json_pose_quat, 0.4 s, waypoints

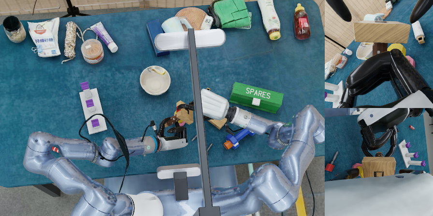R 328 -61 168, -1 67 -74, 29 71 64, 76, tips -10 79 132, -22 142 146, -25 79 89, -39 79 74, -58 82 68. L 327 -5 108, 94 -8 -34, -29 -73 -62, 23, tips 3 97 119, 24 116 143, 24 77 86, 39 75 74, 56 75 66. Camera -133 70 1474, 35 -3 -94, -8 -100 0
{"right": {"position": [0.328, -0.061, 0.168], "rotation": [0.057, -0.133, -0.924, -0.355], "gripper": 0.076, "thumb": [-0.010, 0.079, 0.132], "index": [-0.022, 0.142, 0.146], "middle": [-0.025, 0.079, 0.089], "ring": [-0.039, 0.079, 0.074], "little": [-0.058, 0.082, 0.068]}, "left": {"position": [0.327, -0.005, 0.108], "rotation": [0.179, -0.754, 0.321, -0.545], "gripper": 0.023, "thumb": [0.003, 0.097, 0.119], "index": [0.024, 0.116, 0.143], "middle": [0.024, 0.077, 0.086], "ring": [0.039, 0.075, 0.074], "little": [0.056, 0.075, 0.066]}}

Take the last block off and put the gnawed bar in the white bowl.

{"right": {"position": [0.335, -0.050, 0.152], "rotation": [0.057, -0.133, -0.921, -0.360], "gripper": 0.084, "thumb": [-0.010, 0.080, 0.132], "index": [-0.022, 0.141, 0.146]}, "left": {"gripper": 0.000, "thumb": [0.003, 0.096, 0.120]}}
